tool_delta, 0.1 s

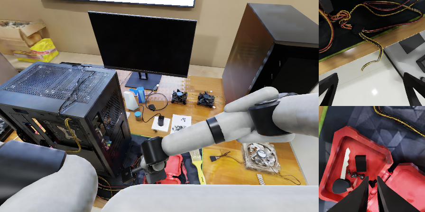R -21 626 228, 0 100 -2, -34 2 94, 11. L -340 587 121, 29 86 41, 82 0 -58, 89. Base. Camera 678, 0 72 70, 100 0 0

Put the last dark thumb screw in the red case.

R503501505500500501495 L500500500500500500501
